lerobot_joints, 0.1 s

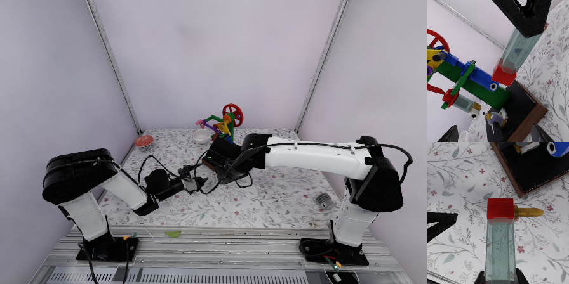R joints 72 104 94 -59 21 44, 202 -28 187, 47 18 -87, 37 -93 0, 24. L joints -53 101 21 77 2 53, 243 64 158, 57 -82 -2, -50 -33 -80, 63. Camera -176 4 666, 77 2 -64, 1 -100 -2
{"right_j1.pos": 72.2, "right_j2.pos": 104.5, "right_j3.pos": 94.5, "right_j4.pos": -59.4, "right_j5.pos": 20.9, "right_j6.pos": 43.7, "right_grip.pos": 25, "left_j1.pos": -52.6, "left_j2.pos": 100.7, "left_j3.pos": 21.0, "left_j4.pos": 77.2, "left_j5.pos": 2.4, "left_j6.pos": 52.6, "left_grip.pos": 66}

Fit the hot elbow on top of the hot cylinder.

{"right_j1.pos": 73.6, "right_j2.pos": 106.3, "right_j3.pos": 101.1, "right_j4.pos": -64.8, "right_j5.pos": 18.9, "right_j6.pos": 41.7, "right_grip.pos": 0, "left_j1.pos": -53.9, "left_j2.pos": 97.3, "left_j3.pos": 19.9, "left_j4.pos": 76.0, "left_j5.pos": 4.9, "left_j6.pos": 60.4, "left_grip.pos": 67}
